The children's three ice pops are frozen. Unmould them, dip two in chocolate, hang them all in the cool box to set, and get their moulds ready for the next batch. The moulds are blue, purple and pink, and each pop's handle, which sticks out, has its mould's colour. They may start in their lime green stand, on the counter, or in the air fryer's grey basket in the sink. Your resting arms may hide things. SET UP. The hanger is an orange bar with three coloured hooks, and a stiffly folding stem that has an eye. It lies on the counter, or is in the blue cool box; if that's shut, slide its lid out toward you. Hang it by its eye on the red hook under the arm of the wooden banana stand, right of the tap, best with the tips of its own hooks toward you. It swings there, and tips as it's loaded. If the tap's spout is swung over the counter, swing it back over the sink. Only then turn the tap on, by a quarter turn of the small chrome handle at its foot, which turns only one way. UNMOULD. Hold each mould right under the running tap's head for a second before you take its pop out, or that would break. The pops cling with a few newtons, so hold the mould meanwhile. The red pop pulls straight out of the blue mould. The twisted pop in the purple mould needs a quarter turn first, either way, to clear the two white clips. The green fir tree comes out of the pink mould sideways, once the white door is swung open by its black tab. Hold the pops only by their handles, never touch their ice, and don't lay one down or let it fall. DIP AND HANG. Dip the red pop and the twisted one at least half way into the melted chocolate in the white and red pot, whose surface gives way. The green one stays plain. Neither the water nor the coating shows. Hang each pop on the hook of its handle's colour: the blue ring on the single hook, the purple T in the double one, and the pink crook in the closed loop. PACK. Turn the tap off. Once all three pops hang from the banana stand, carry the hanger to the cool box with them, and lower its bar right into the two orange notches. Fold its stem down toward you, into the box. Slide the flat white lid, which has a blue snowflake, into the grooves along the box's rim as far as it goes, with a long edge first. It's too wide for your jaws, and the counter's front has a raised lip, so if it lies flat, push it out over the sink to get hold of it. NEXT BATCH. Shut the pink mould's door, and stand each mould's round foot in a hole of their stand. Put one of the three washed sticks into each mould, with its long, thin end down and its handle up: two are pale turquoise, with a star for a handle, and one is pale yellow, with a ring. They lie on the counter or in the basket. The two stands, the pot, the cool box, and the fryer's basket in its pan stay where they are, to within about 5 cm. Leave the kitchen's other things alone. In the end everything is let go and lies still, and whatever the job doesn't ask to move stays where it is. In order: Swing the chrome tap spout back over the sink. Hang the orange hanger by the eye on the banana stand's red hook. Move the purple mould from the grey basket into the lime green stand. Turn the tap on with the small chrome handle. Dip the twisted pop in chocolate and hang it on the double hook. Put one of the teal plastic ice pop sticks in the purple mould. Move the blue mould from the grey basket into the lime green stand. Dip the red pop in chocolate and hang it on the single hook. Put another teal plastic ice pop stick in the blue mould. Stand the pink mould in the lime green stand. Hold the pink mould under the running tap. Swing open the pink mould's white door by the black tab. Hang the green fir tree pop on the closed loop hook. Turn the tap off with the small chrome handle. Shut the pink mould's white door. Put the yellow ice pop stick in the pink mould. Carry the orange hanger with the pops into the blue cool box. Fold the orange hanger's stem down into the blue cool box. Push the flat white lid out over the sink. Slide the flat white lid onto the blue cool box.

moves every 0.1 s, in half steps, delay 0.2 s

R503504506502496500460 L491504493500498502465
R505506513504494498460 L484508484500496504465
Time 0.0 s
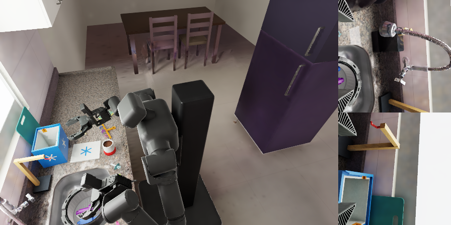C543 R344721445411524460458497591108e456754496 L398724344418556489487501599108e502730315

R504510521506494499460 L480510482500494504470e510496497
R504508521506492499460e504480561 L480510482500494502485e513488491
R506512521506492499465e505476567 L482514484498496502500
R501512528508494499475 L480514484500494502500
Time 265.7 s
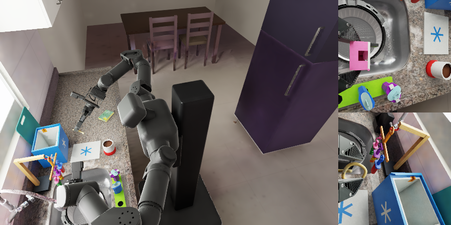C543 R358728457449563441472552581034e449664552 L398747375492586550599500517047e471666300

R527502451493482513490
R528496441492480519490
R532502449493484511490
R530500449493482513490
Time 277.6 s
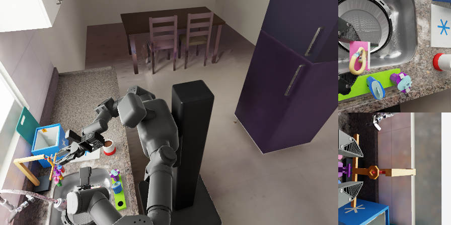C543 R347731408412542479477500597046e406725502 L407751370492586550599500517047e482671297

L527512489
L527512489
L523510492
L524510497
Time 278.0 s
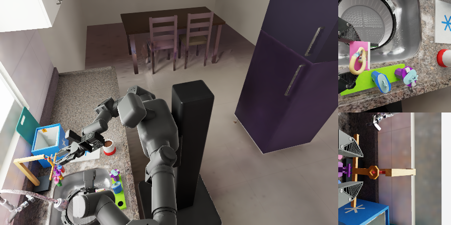C543 R347731408412542479477500597046e406725502 L412754368492586550599500517047e487673296

L526510497
L528512497
L526512499500498502490
L528512499
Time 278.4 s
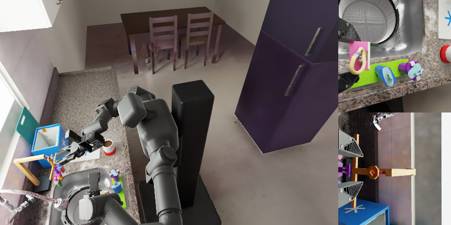C543 R347731408412542479477500597046e406725502 L417756367492586550599500517047e493677295

L526510499
L524510499
L516508500
L516508504
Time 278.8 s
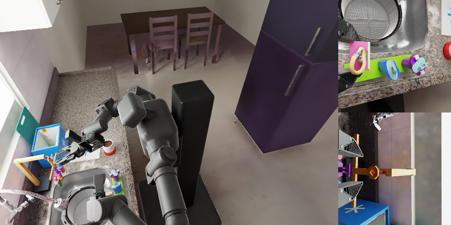C543 R347731408412542479477500597046e406725502 L422758366490586549598501518047e500681296

L515508506
L519508506
L518508504
L515506506
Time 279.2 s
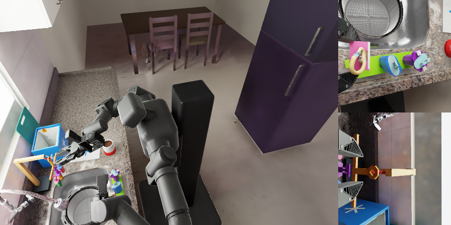C543 R347731408412542479477500597046e406725502 L425760366490586550598501518047e503684296

L513506505
L514506503
L514506503
L512504503
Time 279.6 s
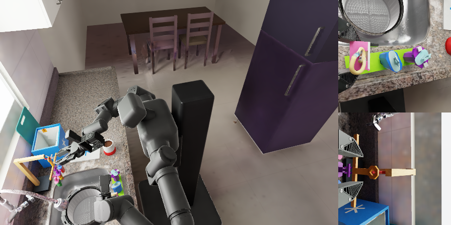C543 R347731408412542479477500597046e406725502 L427761367490586550598501518047e506685297

L510504503
L510504503
L510504503
L508504503
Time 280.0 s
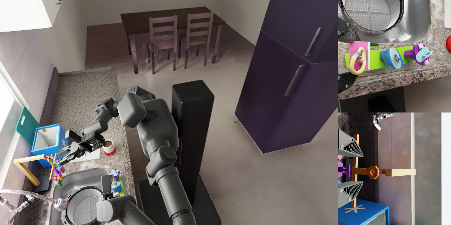C543 R347731408412542479477500597046e406725502 L429762367490586550598501518047e508686297

L508504503
L510504503
L510504505
L510504505
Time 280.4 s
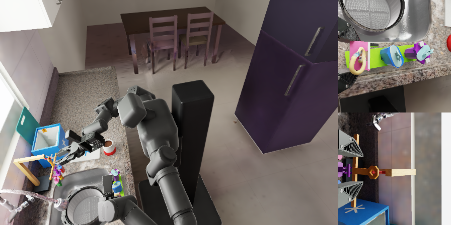C543 R347731408412542479477500597046e406725502 L430762367490586550598501518047e509687297

L508504503
L508504503
L510504503
L508502503
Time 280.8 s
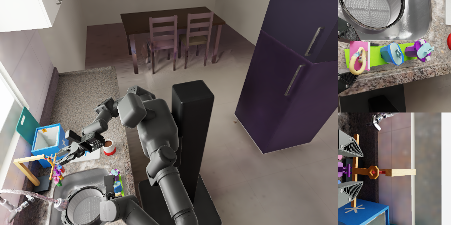C543 R347731408412542479477500597046e406725502 L431763367490586550598501518047e510688298

L504500502
hold
hold
hold
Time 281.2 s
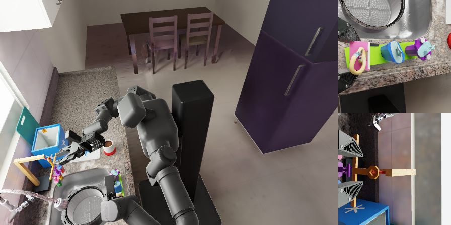C543 R347731408412542479477500597046e406725502 L432764368490586550598501518047e511688298

L502506502
L502514500
L502516500498502498490
L502516498
L500510498
L498510496
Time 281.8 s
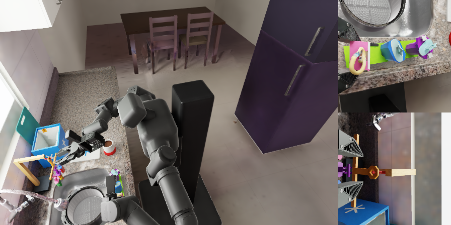C543 R347731408412542479477500597046e406725502 L433765368491586550598500517047e510688298

L498510498
L498510498
L498510498
L498510498
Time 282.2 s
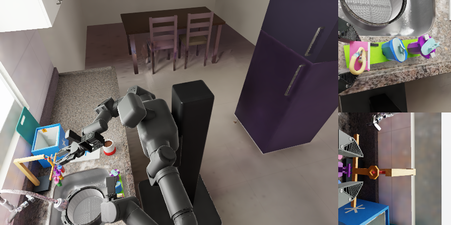C543 R347731408412542479477500597046e406725502 L433767368492587549599500517047e509688298

L498506498
L498506498
L498508498
L498508498
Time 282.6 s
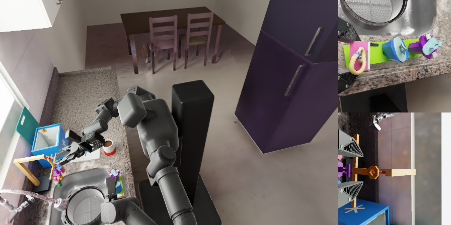C543 R347731408412542479477500597046e406725502 L433769368492587549599500517047e509687297

L500508498
L500508498
L500508500
L500508500
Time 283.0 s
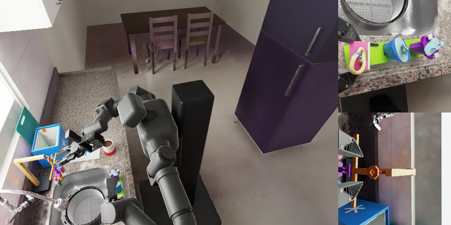C543 R347731408412542479477500597046e406725502 L433770368491587549598500517047e508687297

L500508500
L500508500
L500508500
L500504500
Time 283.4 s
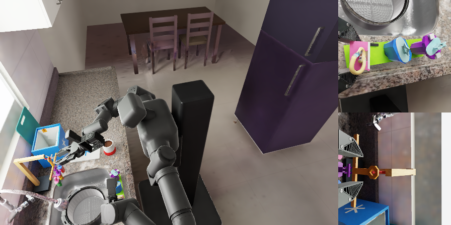C543 R347731408412542479477500597046e406725502 L433771368491587549598500517047e508687297

hold
hold
hold
L500502500500500500517
L500502500500500500517
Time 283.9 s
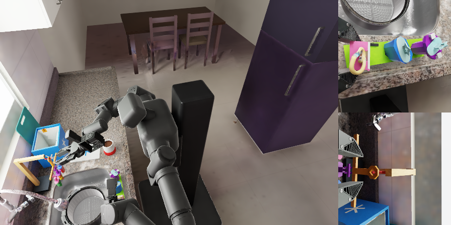C543 R347731408412542479477500597046e406725502 L433772368491587549598500517047e508687297

L500500500500500500515
L498500498500498500507
hold
hold
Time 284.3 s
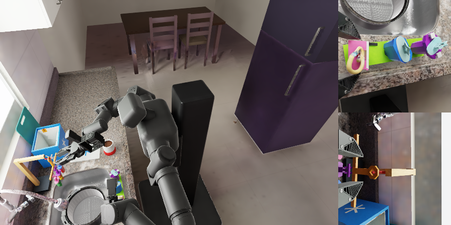C543 R347731408412542479477500597046e406725502 L433772368492587549599500517061e508687297

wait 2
L502472484
L505444470
L500430466
L498430466
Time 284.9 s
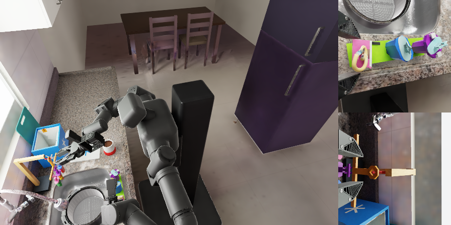C543 R347731408412542479477500597046e406725502 L434769366493587549598498518063e511688298

L496458479
L495484493
hold
hold
